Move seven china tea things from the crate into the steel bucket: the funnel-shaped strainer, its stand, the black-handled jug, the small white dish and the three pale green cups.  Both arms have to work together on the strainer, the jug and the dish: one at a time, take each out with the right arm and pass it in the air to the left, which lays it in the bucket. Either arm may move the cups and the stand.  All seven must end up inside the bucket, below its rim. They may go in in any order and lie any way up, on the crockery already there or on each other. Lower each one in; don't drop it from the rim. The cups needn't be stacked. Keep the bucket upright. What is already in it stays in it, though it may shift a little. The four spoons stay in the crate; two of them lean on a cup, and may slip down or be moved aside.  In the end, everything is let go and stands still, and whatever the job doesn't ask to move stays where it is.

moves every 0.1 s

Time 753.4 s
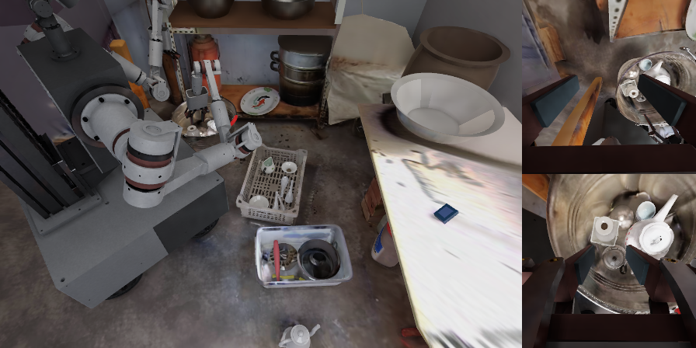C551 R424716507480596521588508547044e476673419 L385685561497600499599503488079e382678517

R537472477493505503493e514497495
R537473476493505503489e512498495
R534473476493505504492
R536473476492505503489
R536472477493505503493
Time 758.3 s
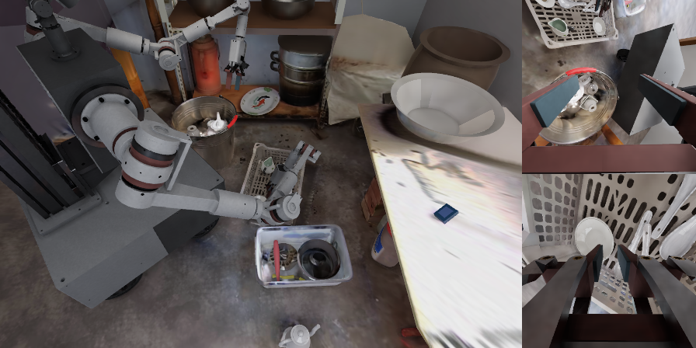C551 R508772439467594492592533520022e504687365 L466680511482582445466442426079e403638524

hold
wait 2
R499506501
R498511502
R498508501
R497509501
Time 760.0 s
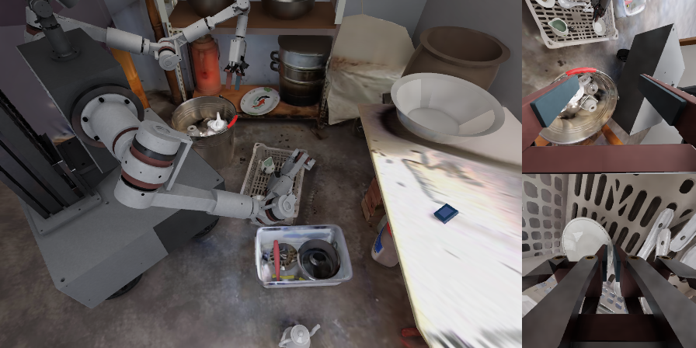C551 R504784440467594493592533519008e500689367 L466680511482582445466442426079e403638524

R500500500500500500493
R500501500500500500493
R501486501
R503472502
R505459504
R506449505
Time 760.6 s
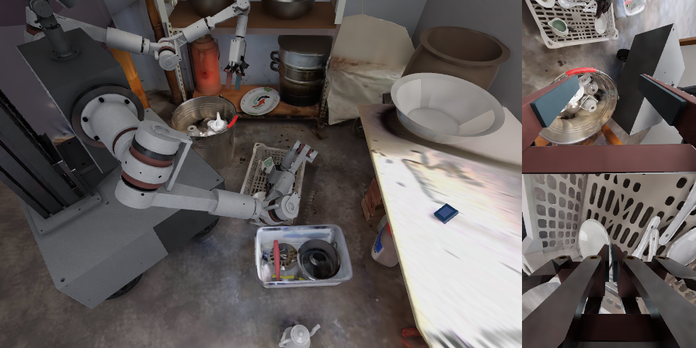C551 R505770441467594493592534519003e503687366 L466680511482582445466442426079e403638524

R502449512502502501500
R496450518502504503500
R488454524503506504500
R483456530504508505498
R480459531503508505498
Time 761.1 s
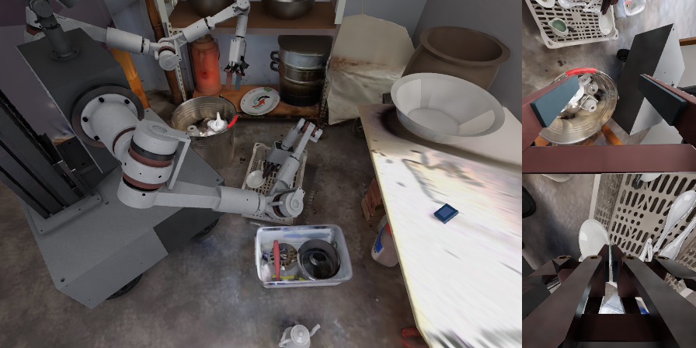C551 R500745452460592501591539509003e507683369 L466680511482582445466442426079e403638524

R480460531503508505498
R479460531504508506498
R479460531504508506498
R479459531504508505498
R479459531503508505498
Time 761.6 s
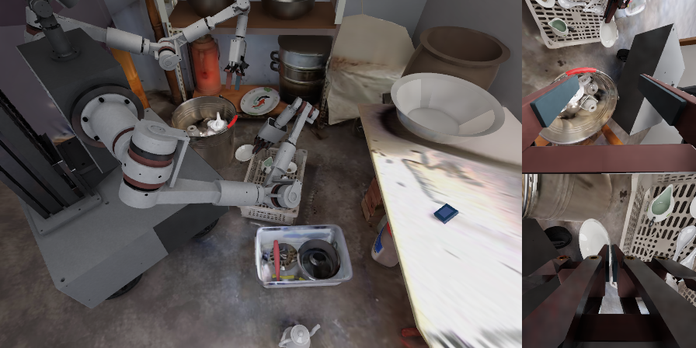C551 R489723469452587514587549497003e505681379 L466680511482582445466442426079e403638524

R479460530503508506498e489499523
R479459531504508506498e487500523
R478459531504509506498
R478460530503509505498
R479459530503508505498
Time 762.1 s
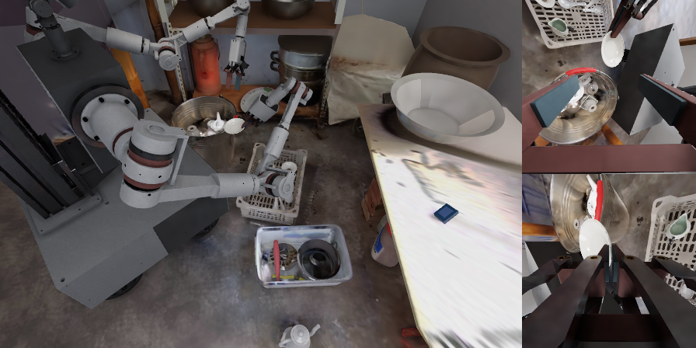C551 R477701485447580527580558485003e500679390 L466680511482582445466442426079e403638524

R479459530504507506498
R483466525503506505498
R486473520502505503498
R492486511502503501498e491500510
R498497503e493503504
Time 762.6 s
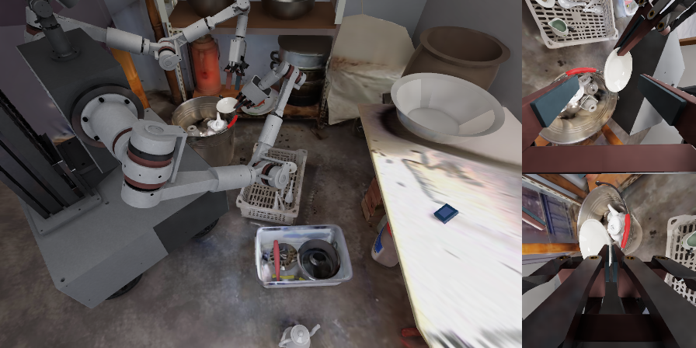C551 R470687496445575536575564481003e496677399 L466680511482582445466442426079e403638524

R499500500
hold
hold
R502493504
R503485507
R502484509
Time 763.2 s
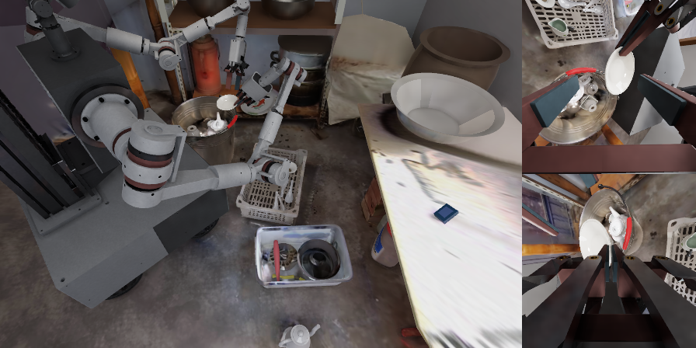C551 R471684498445575536575564481003e496675401 L466680511482582445466442426079e403638524

R502486509
R502492505
R501497502e496499506
Re495501504
hold
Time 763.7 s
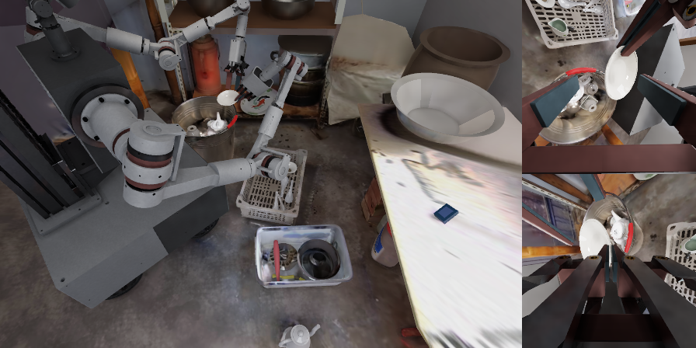C551 R472681500445575537575564481003e496672404 L466680511482582445466442426079e403638524

hold
hold
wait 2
L500500501500500500460
L500500500500500500460
L500500500500500500460
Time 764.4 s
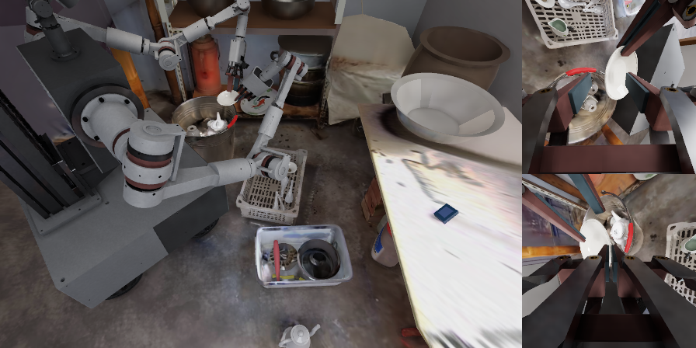C551 R472681500445575537575564481003e496672404 L466680511482582445466442426042e403638524

L501500500500500500460
L500500500500500500466
L500500500500500500479
hold
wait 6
R500500500500500500520
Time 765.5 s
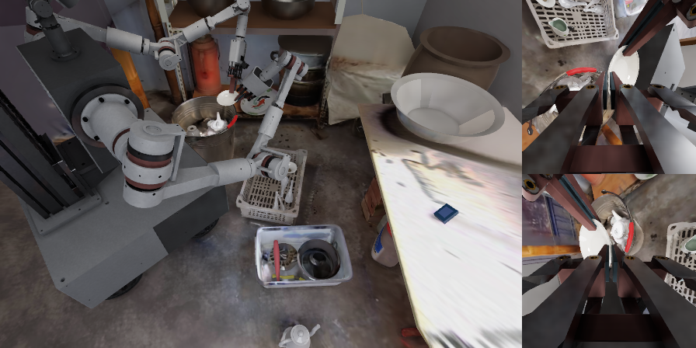C551 R472680499445575536575564481004e496672404 L466680512482582445466443425003e403638525

R500500500500500500520
R500500500500499500516
hold
hold
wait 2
R505492496
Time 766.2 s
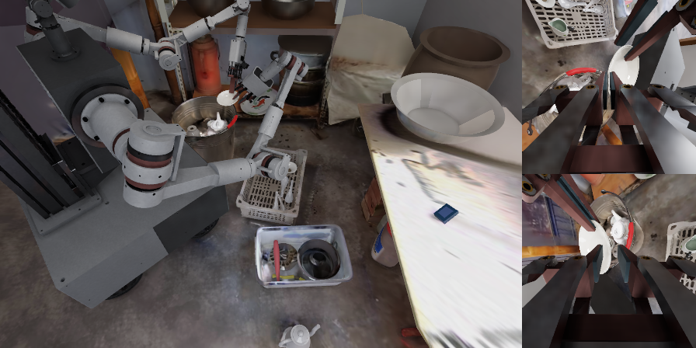C551 R472681499445575536574564481022e496672404 L466680511482582445466442425003e403638524

R511485493
R514483492
R514483492
R508490496e500496503
R502497499e496501504
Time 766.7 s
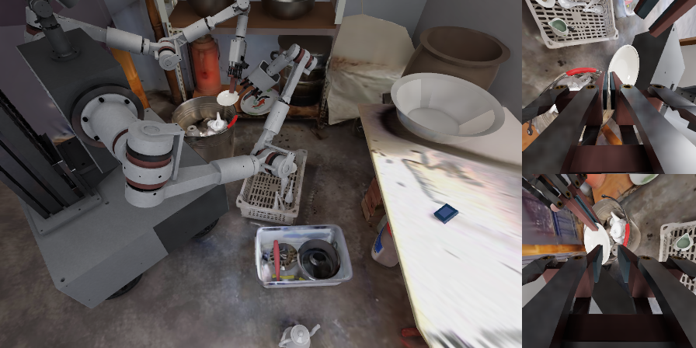C551 R477673496445575536575564481022e499668405 L466680511482582445466442425003e403639524

hold
hold
hold
L498504502e499504500
L492516507500503499497e497511498
L484530513501507499497e495520496
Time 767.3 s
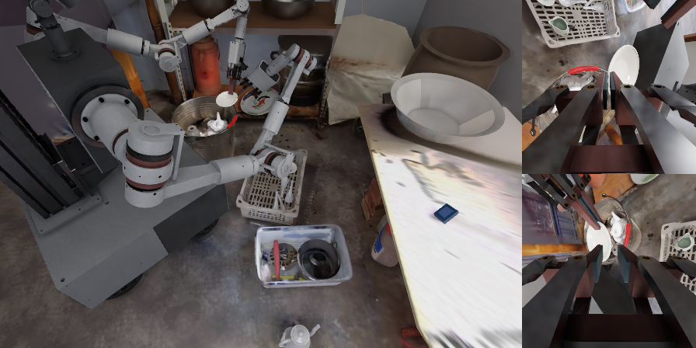C551 R477673496445575536575564481022e499669405 L464684514481582446463444426003e402642523

L475544516501509501497e493527493
L467552518500511502497e490533491
L459557517499512502497e487538489
L451559516499512503497e484542486
L446556513498512505497e483539485
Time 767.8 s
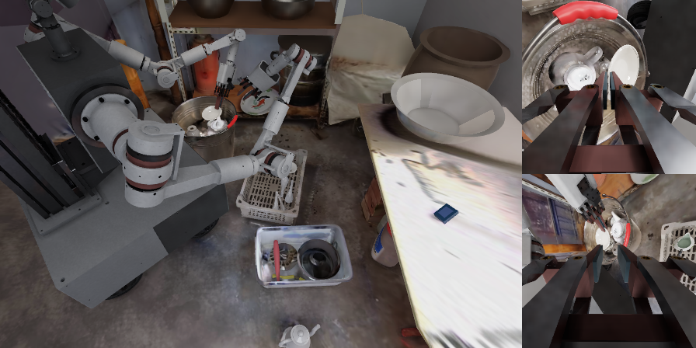C551 R477673496445575536575564481022e499669405 L442713524467582453449442437003e396660518

L444551510497512506497e483535485
L447543506496511506497e484531485
L453534503496509506497e485525487
L463524501497506505497e488519489
L478514500498503503497e493511493
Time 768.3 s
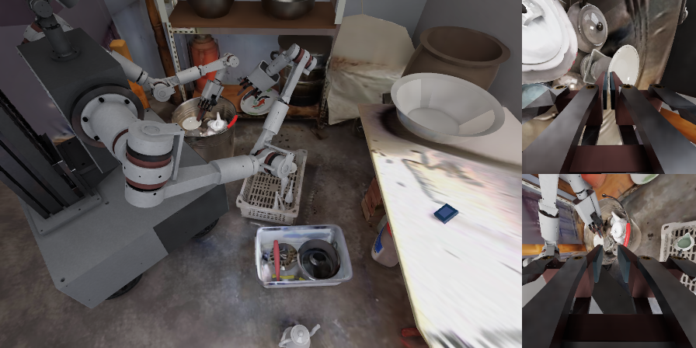C551 R477673496445575536575564481022e499669405 L418732527451575455445434450003e388674511

L492506499e497504497
hold
hold
hold
hold
L500500500500500500519
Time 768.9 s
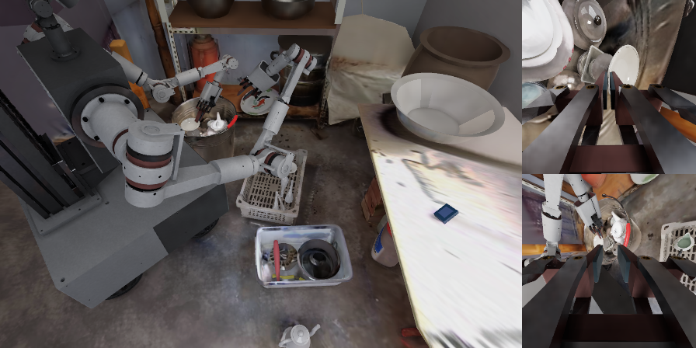C551 R477673496445575536575564481022e499669405 L417733527451574455445433450005e388675511

L500499500500500500519
L500500500500500500515
hold
hold
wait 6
R502505502500501500500e500503497
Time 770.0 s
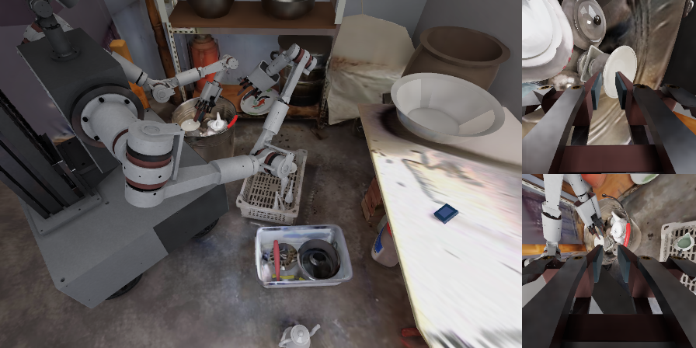C551 R477673496445575536574564481022e498670404 L416733527451574455445433450020e388675511

R507519505502503499500e498511491
R514537507503505497500e497521481
R519555507504507495500e495528472
R524570505504508492500e492534464
R527581498504507490500e490536457
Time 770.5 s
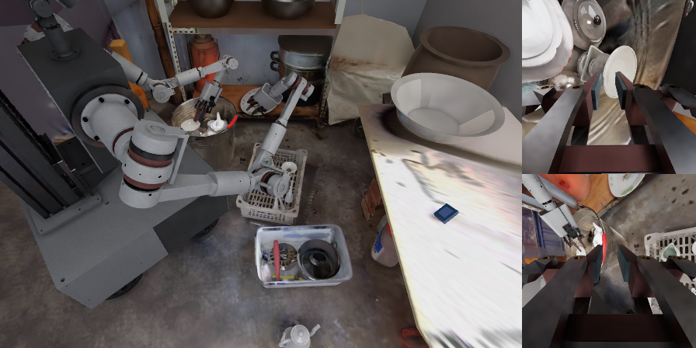C551 R487700500457577548579558478022e495682391 L416733527451574455445433450020e388675511

R528590490504507488500e487537450
R526593481503506487500e483536446
R522590474502504485500e481531446
R517584468502502484500e480526446
R511575464501499485500e480521448
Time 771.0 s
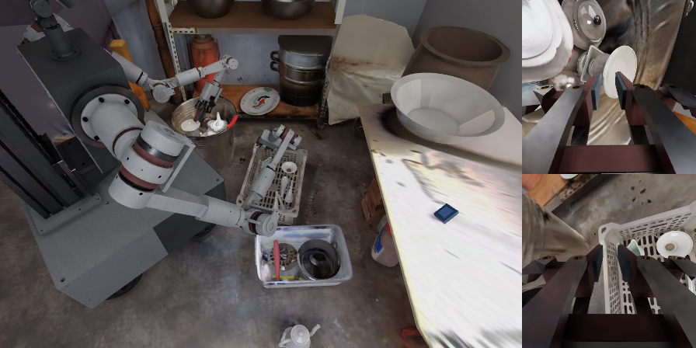C551 R500746489484581556590535475022e486698364 L416733527451574455445433450020e388675511

R505566463500498487500e481516453
R500552466500498489500e484511460
R499537474500498492500e488507470
R498522483500498496500e493504483
R498508493e497501494
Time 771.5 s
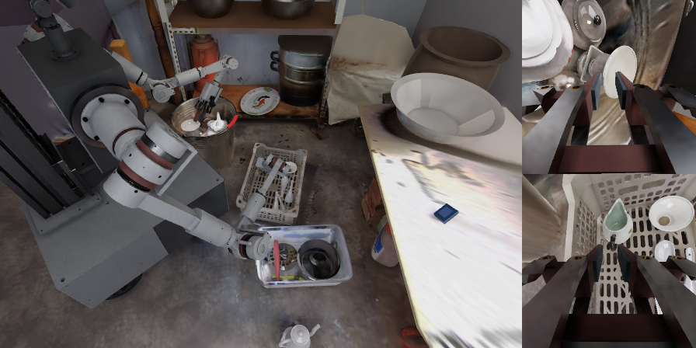C551 R500766476495583556596520479022e480703347 L416733527451574455445433450020e388675511

R500502498
hold
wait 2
L512492503500503495500e503495502
L544471508500511483500e511483508
L577444510501520470500e520469513
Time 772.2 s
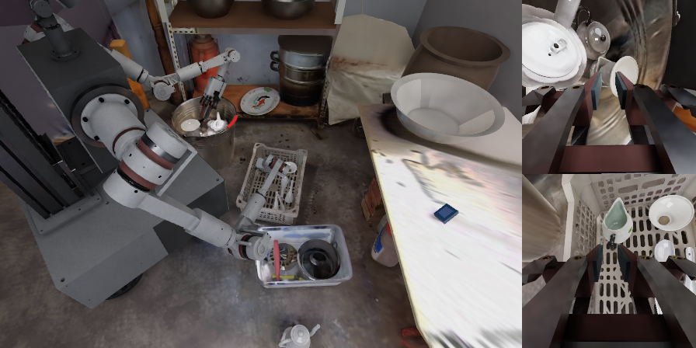C551 R500767476495583556596520479022e479703347 L430724528460582460428444458020e391670513

L592421504502527463500e524460515
L588411494504530464500e523457514
L571418487505528471500e519460511
L542446488503518482500e512473506
L514478495502507493500e504490502
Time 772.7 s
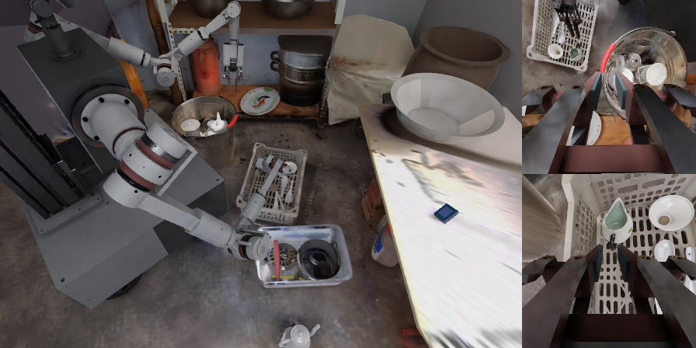C551 R500767476495583556596520479022e479703347 L465688524492596475400491496020e400652518

L502496500
hold
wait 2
R500505503499500500508
R500511505499500500508
R501507503500500500505
